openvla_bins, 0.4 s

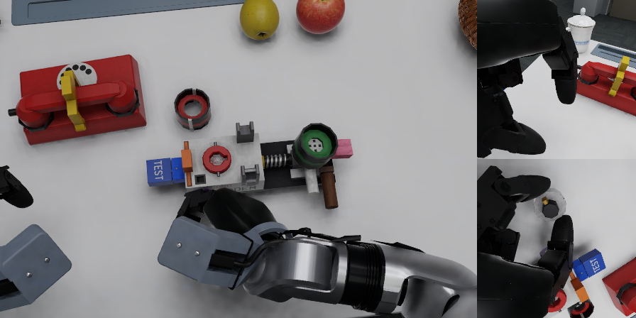R -66 112 720, -64 53 56, -27 -83 48, 33, tips 4 63 128, 2 103 123, -41 42 60. L -241 75 665, 32 21 92, 8 97 -24, 44, tips 3 -57 120, -1 -115 127, -40 -49 61. Camera 776, 0 -34 -94

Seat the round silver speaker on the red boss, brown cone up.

143 122 109 87 94 150 49 128 128 128 128 128 128 128 128 128 128 128 128 128 128 128 134 128 128 128 128 128 128 128 128 128
